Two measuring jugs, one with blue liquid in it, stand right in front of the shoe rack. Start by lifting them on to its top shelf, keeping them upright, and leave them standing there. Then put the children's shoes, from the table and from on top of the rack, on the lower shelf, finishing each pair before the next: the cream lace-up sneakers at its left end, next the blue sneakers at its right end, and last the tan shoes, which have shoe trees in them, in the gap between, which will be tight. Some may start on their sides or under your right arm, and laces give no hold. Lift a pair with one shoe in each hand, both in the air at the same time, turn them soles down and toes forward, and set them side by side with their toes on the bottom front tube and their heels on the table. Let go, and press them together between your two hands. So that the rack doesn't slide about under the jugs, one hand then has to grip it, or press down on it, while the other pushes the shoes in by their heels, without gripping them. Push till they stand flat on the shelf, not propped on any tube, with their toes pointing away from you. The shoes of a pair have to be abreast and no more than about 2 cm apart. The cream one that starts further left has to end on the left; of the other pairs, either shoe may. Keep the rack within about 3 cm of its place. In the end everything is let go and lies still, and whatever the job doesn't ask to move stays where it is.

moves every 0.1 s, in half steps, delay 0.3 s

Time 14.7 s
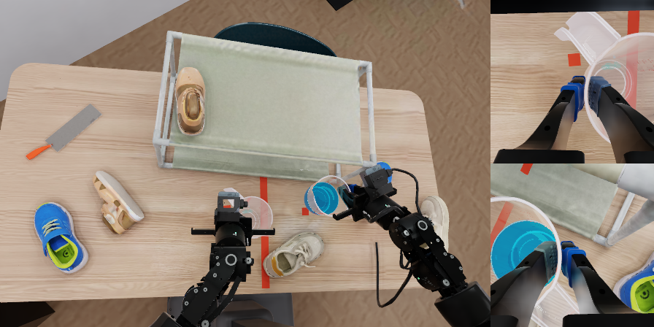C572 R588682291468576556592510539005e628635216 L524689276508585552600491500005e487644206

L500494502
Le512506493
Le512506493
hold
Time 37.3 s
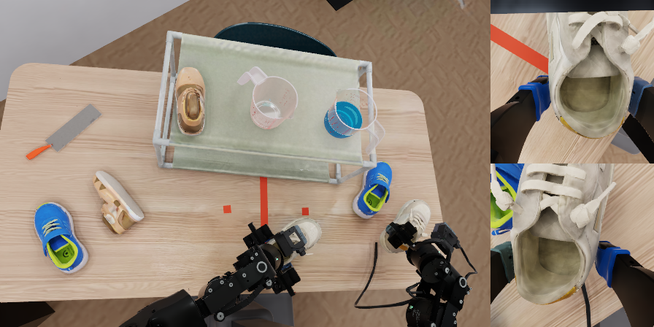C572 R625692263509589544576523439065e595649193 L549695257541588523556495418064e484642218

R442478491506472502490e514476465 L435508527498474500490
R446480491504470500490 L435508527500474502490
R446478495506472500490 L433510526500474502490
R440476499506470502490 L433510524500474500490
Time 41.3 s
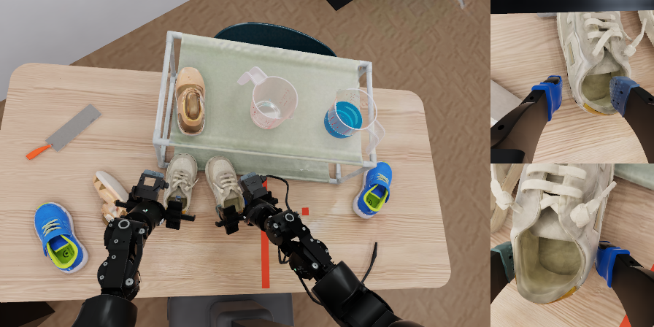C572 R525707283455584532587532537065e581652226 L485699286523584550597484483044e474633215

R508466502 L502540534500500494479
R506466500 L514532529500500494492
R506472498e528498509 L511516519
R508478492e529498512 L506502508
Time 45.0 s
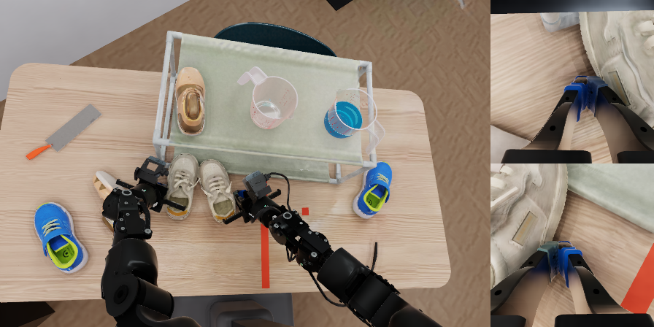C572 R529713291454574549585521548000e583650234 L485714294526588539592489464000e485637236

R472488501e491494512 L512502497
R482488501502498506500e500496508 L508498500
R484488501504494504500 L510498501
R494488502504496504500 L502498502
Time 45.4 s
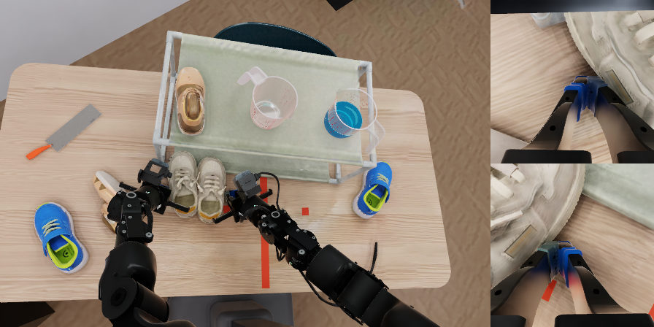C572 R525714291456576548586520547000e577648236 L486714293525589539593489465000e484636234

R502490500504496504500 L492498504
R514476495 L482484499502500498500
R524464491502500502500 L476470497506498498500
R522450499506498500500 L478464491512494499500
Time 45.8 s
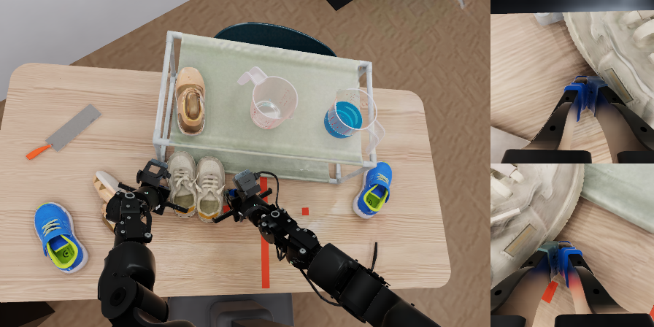C572 R524713292454574549585520549000e579648236 L486714293526588539593488464000e483636234

R516446505508496498500 L477470481512490501500
R505438512510496501500 L485476475512492501500
R493438514510498499500e525492517 L485478475512492501500
R485440515512498499500e515490523 L487476477514492501500
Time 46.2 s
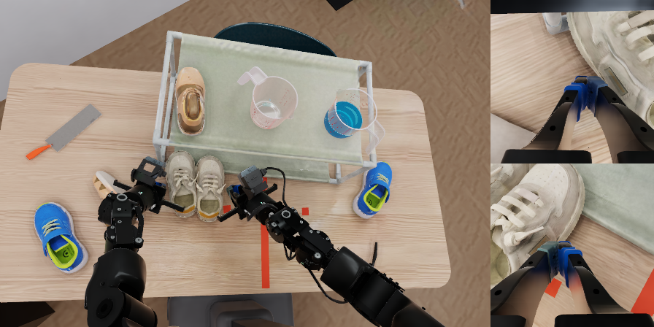C572 R525701294451570551583520552000e587650235 L484708293528584546593489465000e479634229

R481440519512496499500 L489476479512492501500
R479438515510496499500 L493478476512494501500
R475436511510496499500 L497478474512492501500
R474438509510496501500 L499482474510492501500
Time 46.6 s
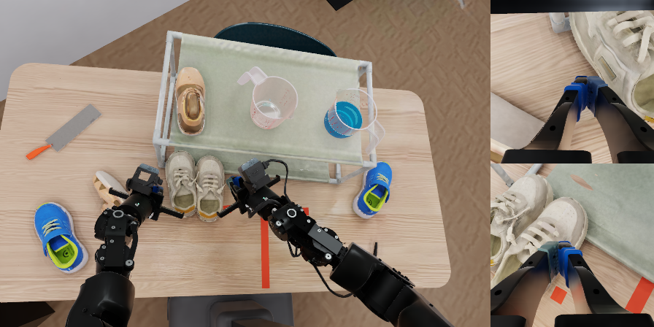C572 R523690296450567555582517555000e590649237 L484703291526580554594491468000e474632221

R476436507508496500500 L508488470510494501500
R478430503508496500500 L514488469512494501500
R480426503508496502500 L518490465510494501500
R481434515510496501500 L532494456508494500500
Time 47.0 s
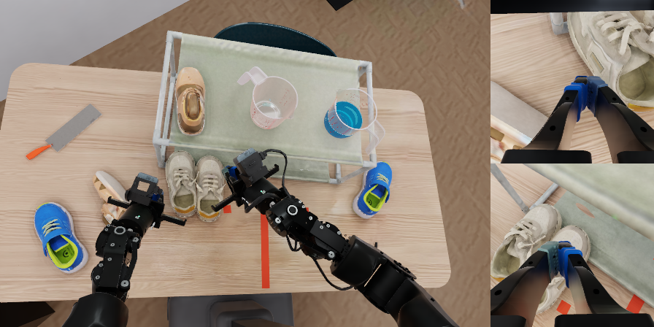C572 R519678298449563558581512558000e590647241 L484698288523574563596494472000e471629214

R484442529512496497500 L545496448510492501500
R491466550512500495500 L553500445508494500500
R497486556512500493500 L547504448506494500500e501496474
R501502552508502492500 L538504460506494500500
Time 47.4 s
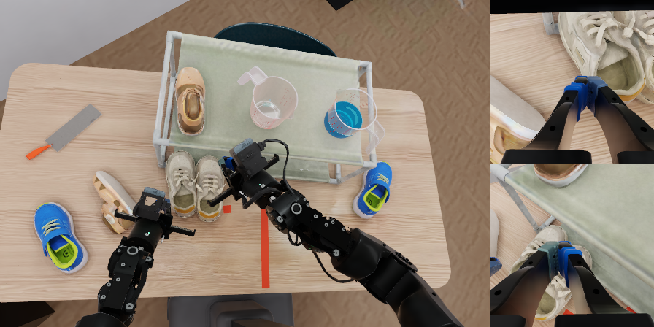C572 R516664301448559561579508561000e589644245 L491695281519566572597497478000e470627207

R500512532504502496500 L534506464502496500500
R499520516 L526504471502496500500
R500526506e500494508 L525504475502496500500
R500524502e502492508 L519504479502496500500
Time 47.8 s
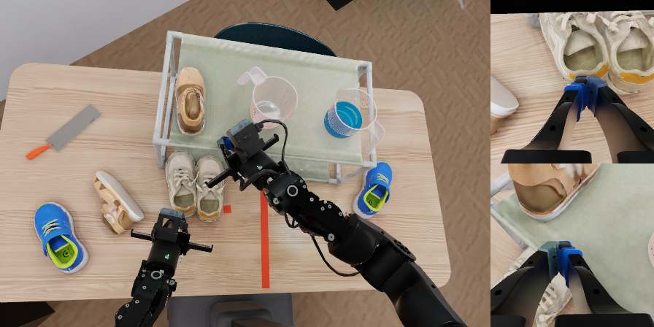C572 R515663310450557565579500561000e586641249 L497695275515563576598499482000e470627203

R502520502 L517502483502498500500
R506518504 L513502485502498502500
R504522502 L513502485502498500500
R504526500 L515502485502498500500
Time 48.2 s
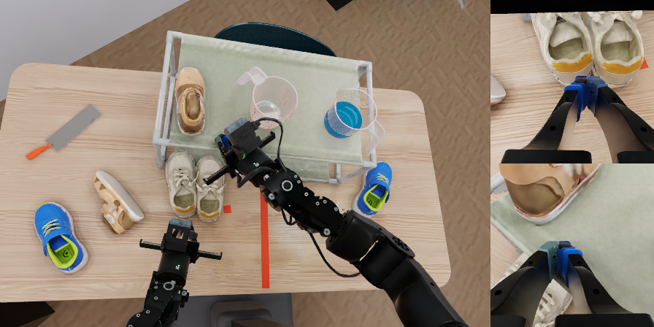C572 R514665311449556566579500561000e585640251 L501695271512561578599500485000e471628201

R502526498 L511502487
R502522494494500496500 L509502490
R504522492492500496500 L502502496
R504522492492500496500
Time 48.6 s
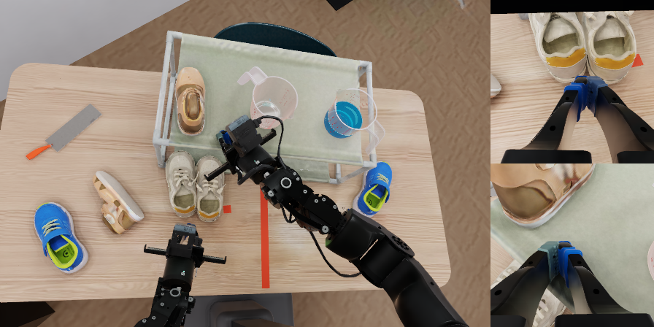C572 R515666314449554568580499560000e585640251 L503695269511560579599501486000e472629199

R504522492492500496500
R505522490492500496500
R505520490494500496500
R503518490494500498500
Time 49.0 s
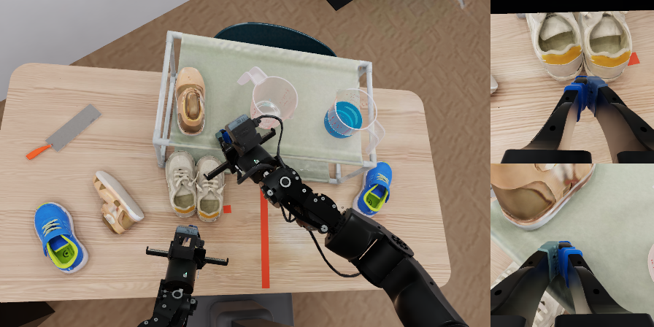C572 R515666314449554568580499560000e585640251 L504695269511560579599500486000e473629199

R503518490494500498500
R503518490494500498500
R503518490494500498500
R503518490494500496500
R503518490494500496500
R503518490494500498500
R503518490494500498500
R503518490494500496500
R503518490494498498500
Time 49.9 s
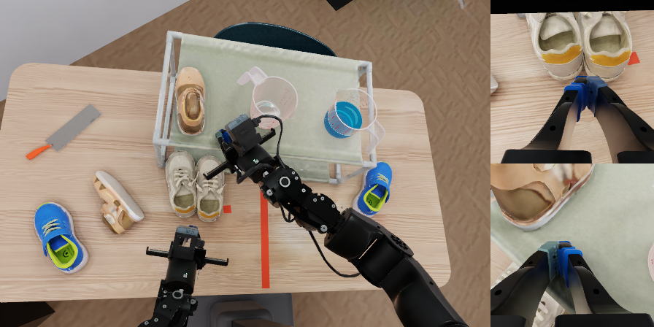C572 R515666314450554568580499560000e584639251 L504695269511560579599501486000e473629199

R503520490494498498500 L494526500496486500500
R503522490494498498500 L490552499492472500500
R503524490494500496500 L490572501488466497500
R505524490494500496500 L492572508488466497500
R503524488494500496500 L493550510492476498500
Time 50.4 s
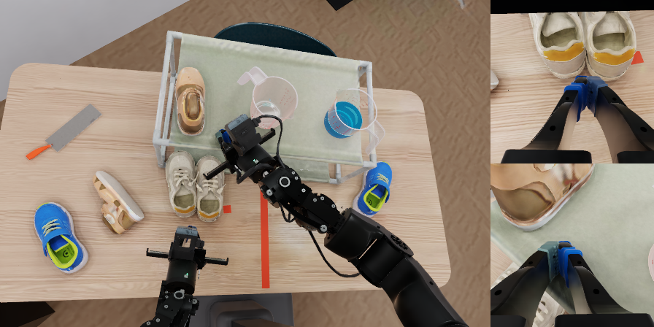C572 R515666314450554568580499560000e584639251 L503698268506561579600501492000e475631199

R503524488494498498500 L498526530498488498500
R503524488494498498500 L496518546
R503524488492498496500e506498504 L495506552
R503522486492498496500e506496504 L495496550
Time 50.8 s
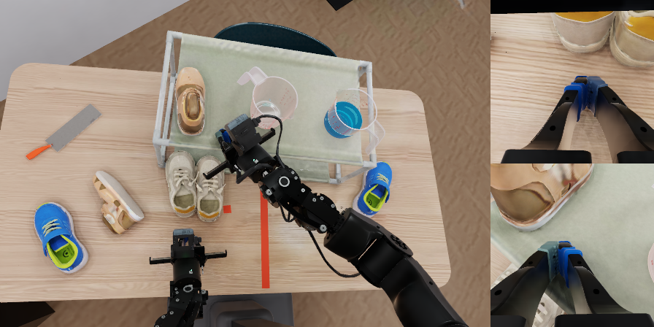C572 R515666314450553568580499560000e584639251 L500711268491567574599501511000e483640200

R505522488494498496500 L501486554502492498500e517516523
R505522488494498496500 L503482562502484498500e525520525
R505522488494500496500 L494478568504494498500
R505522488494500496500 L483478565504508498500
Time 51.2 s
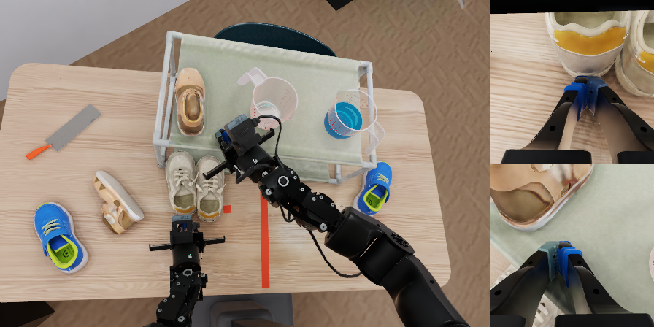C572 R514666314450553568580499560000e584639252 L500713276490568572599501513000e485642205

R505520488494500496500 L477486515504508502500
R505520488494500496500 L482492467506502504500
R505522488494500498500 L504508430
R505520490494498498500 L512520417496502500500
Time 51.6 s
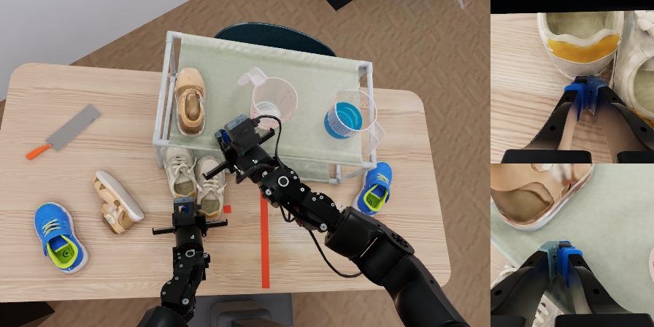C572 R514666314450553568580499560000e585639252 L499710285491567573599500513000e487643207

R505522490492498496500 L511516439
R505522490492500496500 L528510455496510500500
R505522488492500496500 L550506467498514502500
R505522488492500496500 L567502484500516500500
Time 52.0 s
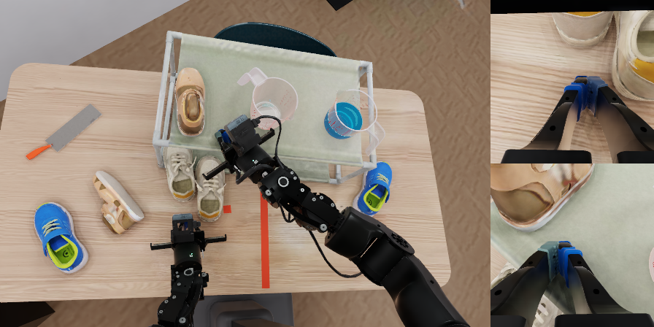C572 R514666314449553568580499560000e585639252 L501712272491567574599499512000e486642202

R505520488492500496500 L572502500500514498500
R505520488492500496500 L549498523500510498500e524516507
R505522490492500496500 L520492539e517514513
R505522490494500498500 L497486552
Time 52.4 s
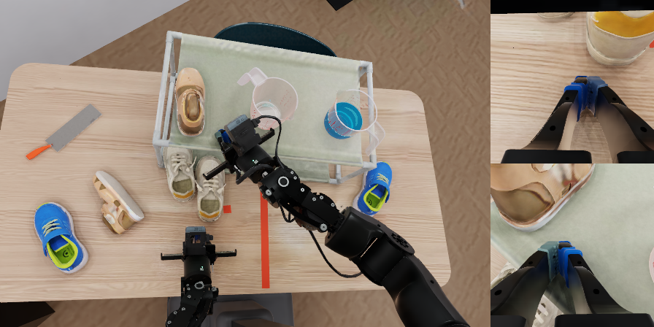C572 R514666314449553568580499560000e585639252 L509712268496567574600501504000e487642200

R505522490494500496500 L495484556504500498500
R505522490492500496500 L497482556506502498500
R505522488492500496500 L495480556506502500500
R505520490492500496500 L495480556
